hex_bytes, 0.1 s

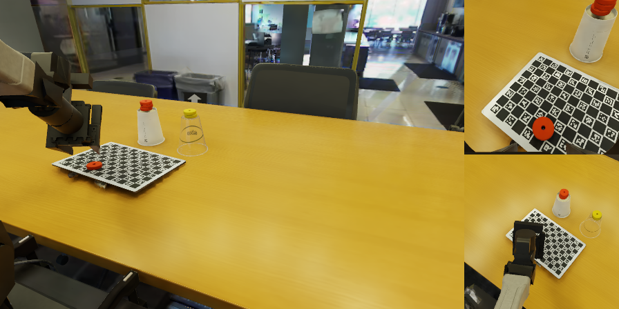R -360 294 610, -13 63 76, 99 4 13, 60. Camera 377, 0 45 89, 100 0 0

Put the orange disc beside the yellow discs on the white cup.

8168028437FE80780232D
